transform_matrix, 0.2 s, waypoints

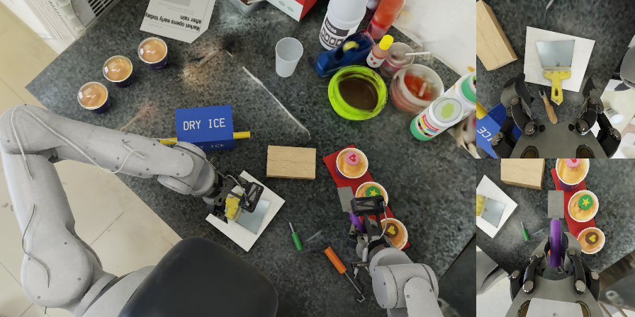R 428 -205 163, 40 35 -85, 64 -77 -2, 21. L 319 92 95, 12 -47 -87, -98 -17 -4, 99. Camera 182 -13 1174, 22 15 -97, 56 -83 0
right matrix: 0.662 0.635 0.398 0.428 0.528 -0.772 0.354 -0.205 0.532 -0.024 -0.847 0.163; gripper: 0.021
left matrix: 0.128 -0.985 0.118 0.319 -0.866 -0.169 -0.471 0.092 0.483 -0.042 -0.874 0.095; gripper: 0.099

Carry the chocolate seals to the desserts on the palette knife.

right matrix: 0.571 0.732 0.372 0.401 0.584 -0.681 0.442 -0.213 0.577 -0.035 -0.816 0.157; gripper: 0.000
left matrix: 0.125 -0.985 0.122 0.319 -0.867 -0.168 -0.470 0.093 0.483 -0.047 -0.874 0.099; gripper: 0.100
